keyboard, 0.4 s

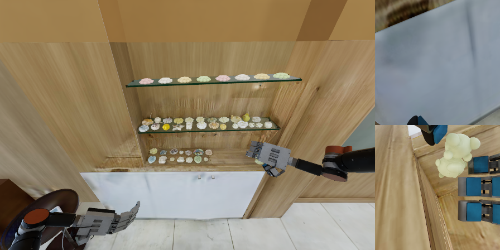R 424 581 524, 38 72 58, 49 38 -79, 30, tips -99 -60 139, -106 -121 140, -65 -114 123, -40 -130 120. L -426 765 342, -27 37 89, 96 4 27, 145, tips -105 36 147, -157 205 127, -127 222 126, -95 235 127. Base. Camera 691, 0 53 85, 100 1 0

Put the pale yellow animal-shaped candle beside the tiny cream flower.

R> a5 r1 w1 x2 L> x1 B 0 0 -0.1
